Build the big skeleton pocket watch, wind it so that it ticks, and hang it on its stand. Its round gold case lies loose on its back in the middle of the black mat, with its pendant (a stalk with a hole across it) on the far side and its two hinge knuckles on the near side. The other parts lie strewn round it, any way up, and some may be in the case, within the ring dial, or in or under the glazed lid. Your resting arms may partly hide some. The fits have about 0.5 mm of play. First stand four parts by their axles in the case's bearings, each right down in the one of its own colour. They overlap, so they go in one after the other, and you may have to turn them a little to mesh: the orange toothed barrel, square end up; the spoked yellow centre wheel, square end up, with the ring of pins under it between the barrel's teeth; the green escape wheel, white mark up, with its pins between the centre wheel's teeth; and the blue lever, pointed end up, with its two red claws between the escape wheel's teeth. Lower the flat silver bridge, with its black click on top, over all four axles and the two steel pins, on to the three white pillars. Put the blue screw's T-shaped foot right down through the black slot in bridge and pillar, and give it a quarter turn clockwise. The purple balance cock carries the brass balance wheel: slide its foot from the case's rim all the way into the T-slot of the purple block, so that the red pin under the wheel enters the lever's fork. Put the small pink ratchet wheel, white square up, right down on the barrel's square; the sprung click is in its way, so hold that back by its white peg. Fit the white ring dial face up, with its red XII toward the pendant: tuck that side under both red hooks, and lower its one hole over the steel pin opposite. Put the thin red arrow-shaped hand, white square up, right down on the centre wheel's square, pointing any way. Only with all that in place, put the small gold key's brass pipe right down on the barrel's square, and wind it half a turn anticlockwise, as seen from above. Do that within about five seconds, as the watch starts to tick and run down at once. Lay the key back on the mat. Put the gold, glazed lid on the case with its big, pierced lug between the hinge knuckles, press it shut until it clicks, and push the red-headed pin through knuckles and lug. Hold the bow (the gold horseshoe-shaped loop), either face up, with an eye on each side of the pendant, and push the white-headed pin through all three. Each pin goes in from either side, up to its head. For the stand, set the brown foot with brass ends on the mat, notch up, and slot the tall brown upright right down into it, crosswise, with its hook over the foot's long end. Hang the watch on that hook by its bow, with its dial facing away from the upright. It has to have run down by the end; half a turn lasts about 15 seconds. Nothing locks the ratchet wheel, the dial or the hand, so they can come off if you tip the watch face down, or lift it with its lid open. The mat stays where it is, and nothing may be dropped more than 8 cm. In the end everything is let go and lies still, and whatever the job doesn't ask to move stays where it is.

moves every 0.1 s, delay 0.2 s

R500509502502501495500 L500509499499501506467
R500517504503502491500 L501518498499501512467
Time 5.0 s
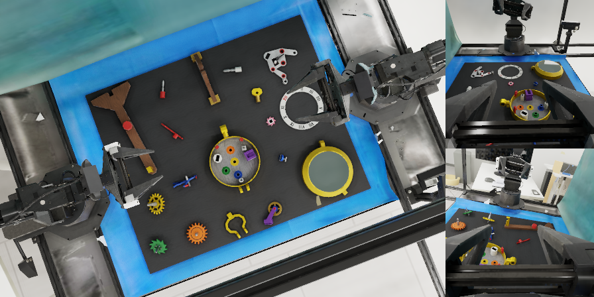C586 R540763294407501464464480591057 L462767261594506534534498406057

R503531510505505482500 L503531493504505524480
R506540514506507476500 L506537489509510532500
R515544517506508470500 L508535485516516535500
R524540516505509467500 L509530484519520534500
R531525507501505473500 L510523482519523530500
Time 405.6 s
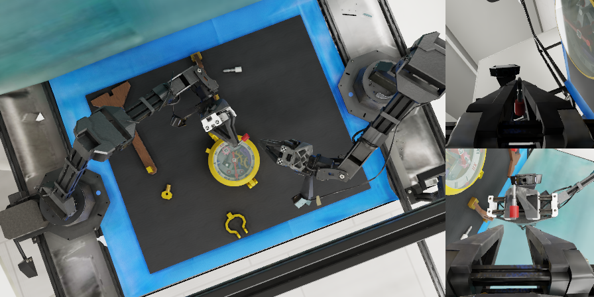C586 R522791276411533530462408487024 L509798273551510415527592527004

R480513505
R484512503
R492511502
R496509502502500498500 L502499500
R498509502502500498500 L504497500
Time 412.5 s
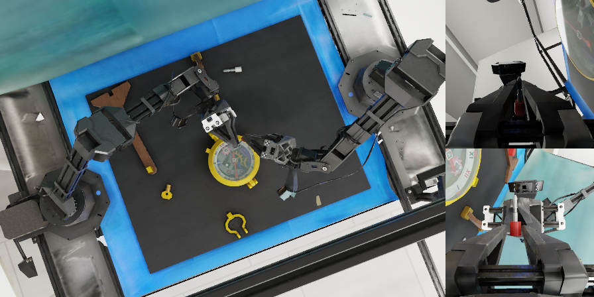C586 R514796279409531527464408485013 L509799273551510414527592527004

R500500500500500500488
R500500500500500500488
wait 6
L500499500500500500514
L500500500500500500512
L500500500500500500509
hold
hold
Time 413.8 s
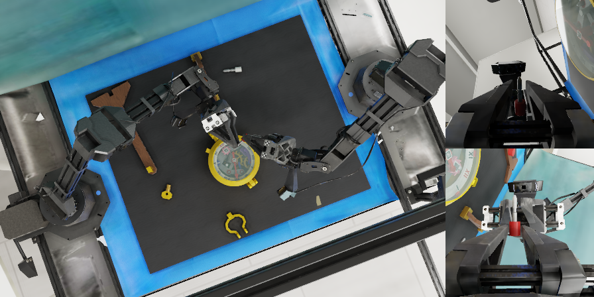C586 R514796279409531527464408485013 L509799273551510414527592527015

hold
L495498512501500499500
L490495523
L487495529
L486498529
L491504516
L495508506499501503500
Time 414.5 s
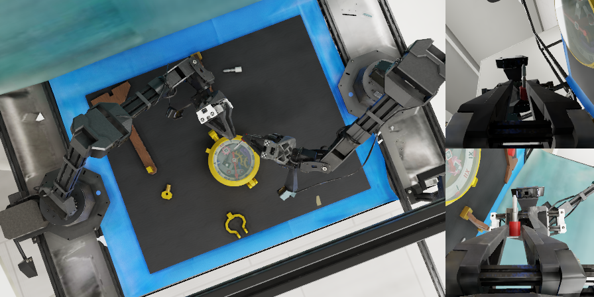C586 R514796279409531527464408485013 L505795280551510415529591529015

L499509501499501503500
L500508500
L501508500
L501507500
L501507500
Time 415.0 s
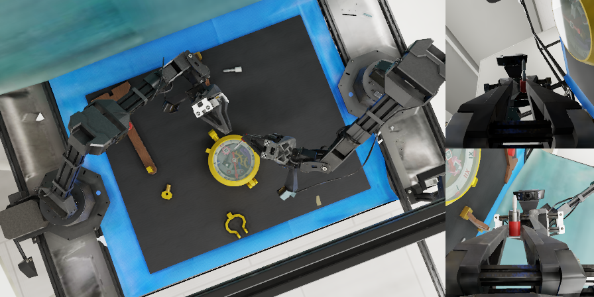C586 R514796279409531527464408485013 L503796282551511415528592528015

L501507500
L501506500
L501503500
hold
hold
hold
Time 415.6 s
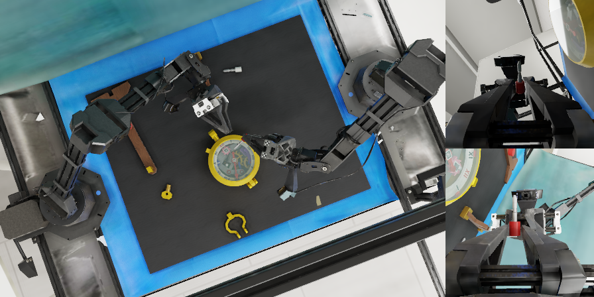C586 R514796279409531527464408485013 L503797282551511414527592528015

R500489495497501500490 L502500489506504502484
R500478491494502501490 L504500478512508505484
R513490478481504499490 L504509462524515509495
R526506467469505497490 L502516452533521511500
R537533464466507494490 L498523453539524510500
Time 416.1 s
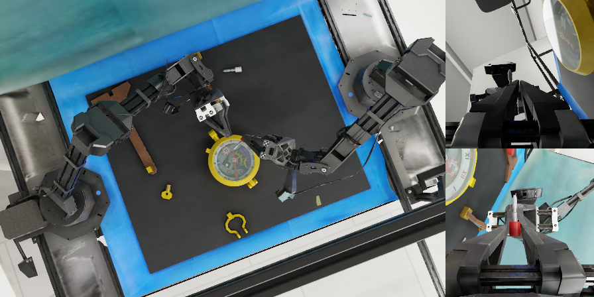C586 R514793277410534529463407494013 L504801276542525413523590536000

R540548469469509492490 L495526460540524508500
R536558476475510492490 L494524473541524505500
R533562481479510493490 L493522481542524503500
R525556488485508495490 L497516490542525499500
R519551492491505495490 L500510496542526496500
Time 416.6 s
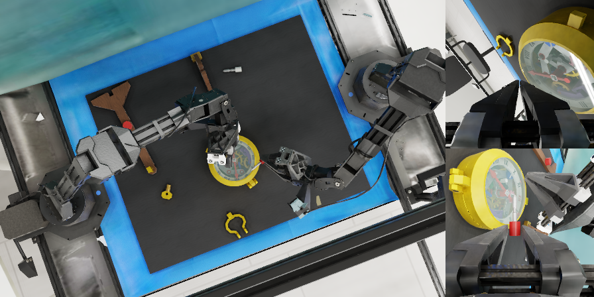C586 R529813264418554520459420544013 L503814259504576435532561573000

R510537495495502497490 L507504501541527493500
R504525494 L511499504540527491500
R502513497 L512500504531523491500
R503507499 L510502503523519493500
R503502499 L505506505514511496500
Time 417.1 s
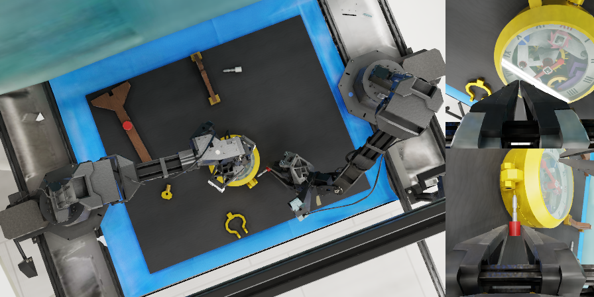C586 R533827261421558519458426553013 L506818257495599484560516578000

R503501499 L502507505507506497500
R503501500 L500508504503503498500
R503501500 L498510503502502499500
R503501500 L497513503
R503501500 L497516503
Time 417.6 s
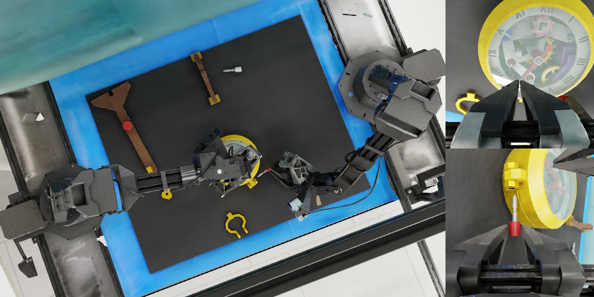C586 R533828261421558519458427553013 L509820257500600499569501572000

R502501501 L499515503
R502501502 L499513503501502501500
L498512503
L498512503
L498512503501502502500
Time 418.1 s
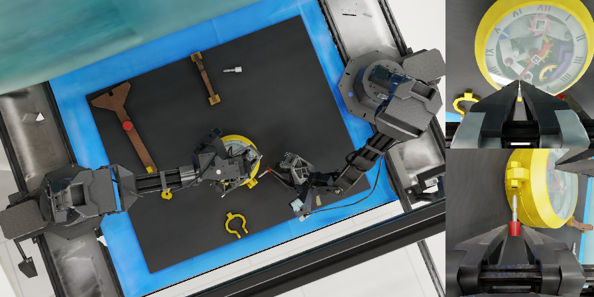C586 R533829261421559518457426553013 L509820257502600500569499572000

L497512503501502502500
L497512503501502502500
L497512503
L497512503501502502500
L497512503501502502500
L497513502501502502500
L497512503501502502500
L497512503501502502500
L497512503501502502500
L497512502501502502500
R495498495499500500490 L497512503501502502500
R491497490498500499490 L497512502501502502500
R492498493499500499490 L497512503501502502500
R495500499 L497513502501502502500
R497501502 L497513502501502502500
R497501501 L497513502501502502500
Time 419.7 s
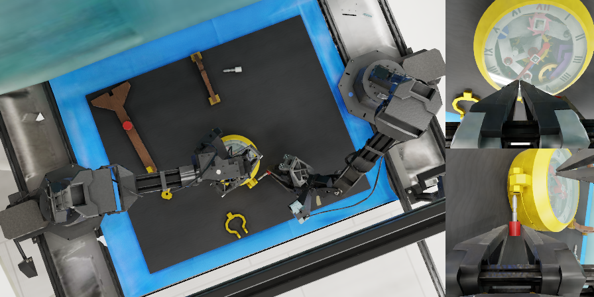C586 R533828259422560517456427553013 L510820257502600500569499572000

R497501501 L497512502501502502500
R497501501 L497512502501502502500
R497501501 L497512502501502502500
R497501501 L497512502501502502500
R498501501 L497512502501502502500
L497512502501502502500
L497513502501502502500
L497513502501502502500
L497513502501502502500
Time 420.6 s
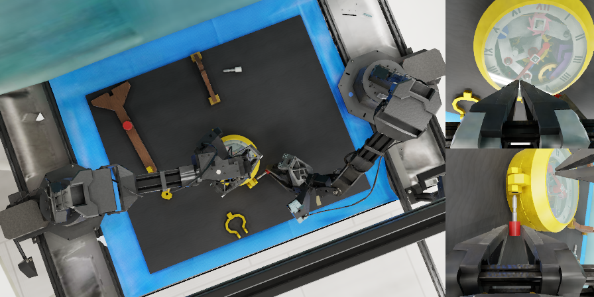C586 R532829259422560517457427553013 L510820257502600500569499572000

L497513502501502502500
L497513502501502502500
R498500499 L497513502501502502500
R497500498 L497512502501502502500
R496499497500499501490 L497512502501502502500
R496500498500498501490 L497512502501502502500
R495498495 L497512502501502502500
R493496491499499501490 L497513502501502502500
R492496491 L497512503501502502500
R491495490500500500490 L497513502501502502500
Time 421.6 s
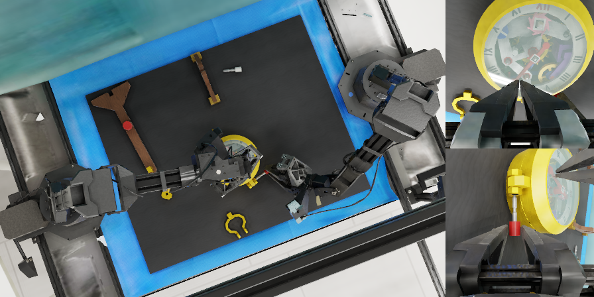C586 R531829259422559518457427554013 L510820257502600500569498572000

R494497495 L496513503501502503500
R497498498501500500490 L497512503501502502500
R497499500 L496513503501502502500
R497498499 L496513503501502502500
R497498499 L496513503501502503500
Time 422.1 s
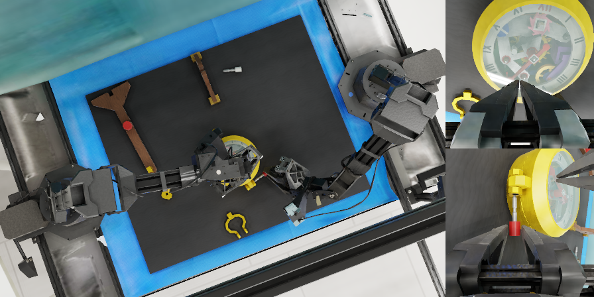C586 R530829257422560519457427554013 L510820257503600500569498572000

R497498499 L496513503501502503500
R497498499 L496513503501502503500
R497497499 L496512503501502502500
R498499499 L496512503501502502500
R498499499 L496513503501502503500
R498499499 L496513503501502503500
R498499499 L496512503501502502500
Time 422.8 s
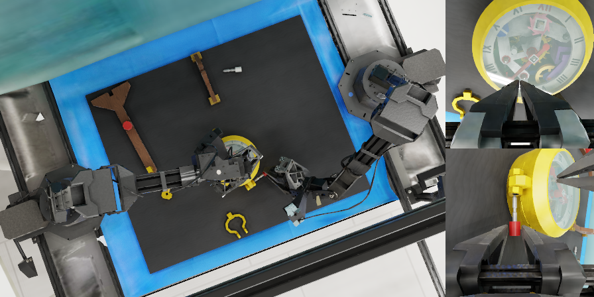C586 R530829257422560519457427553013 L510820257503600500569498572000

R498498499 L496512503501502502500
R497498499 L496513503501502502500
R498498500 L496513503501502502500
R498499499 L496513503501502502500
R500497496499503500490 L496513503501502503500
R502495492498507501490 L496513503501502503500
R503497496499506501490 L496512503501502502500
R504498500501503501490 L496512503501502502500
R503499500 L496513503501502503500
R503500499 L496513503501502503500
R504500498 L496512503501502502500
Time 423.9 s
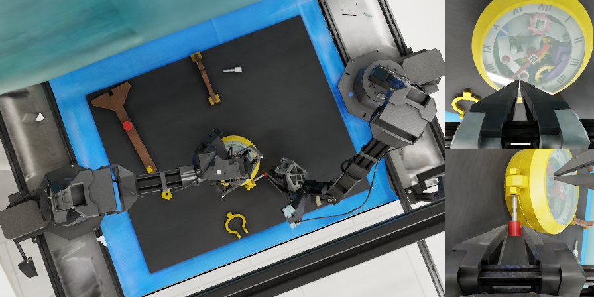C586 R530828257424560524461427556013 L510820257503600500569498572000

R504500498 L496512503501502502500
R504501499 L496512503501502502500
R504501499 L496513503501502503500
R503501500 L496513503501502502500
R503500499 L496513503501502502500
R502500499 L496513503501502503500
R502500499 L496512503501502503500
L496513503501502503500
L496512503501502502500
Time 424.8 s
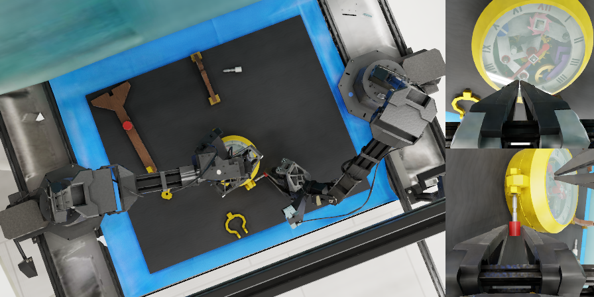C586 R531828257423560524461427556013 L510820257502600500569498572000

L496512503501502502500
R499500500499499500490 L496512503501502502500
R498500499 L496513503501502502500
R497500499 L495513503501502503500
R496500499499498500490 L496513503501502502500
R494499496499499501490 L495513503501502502500
R492497493 L496513503501502503500
R491497493499501501490 L496512503501502503500
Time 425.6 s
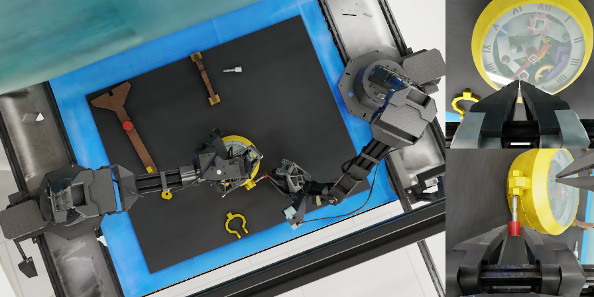C586 R531828256423560523460427556013 L510820257503600500569498572000

R491498492 L495513503501502503500
R495500497500501499490 L495512503501502502500
R499501501 L495513503501502503500
R499501501 L496512503501502502500
L495513503501502503500
